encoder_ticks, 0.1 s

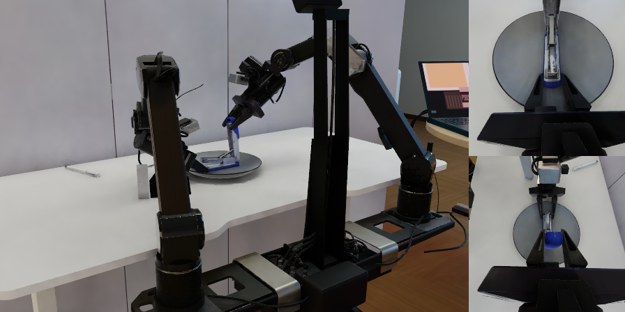R joints 25 126 -103 34 45 -50, 379 -23 124, 5 79 -61, 100 -4 3, 31. L joints -18 130 -76 10 -55 59, 373 72 17, 1 -84 -54, -100 0 -1, 35. Camera -647 646 386, 80 -53 -28, -55 -83 0
2336,3486,878,2441,2562,1477,31,1846,3528,1189,2158,1427,2716,35

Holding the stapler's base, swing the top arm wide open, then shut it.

2392,3513,939,2278,2575,1562,19,1837,3533,1185,2161,1426,2722,0
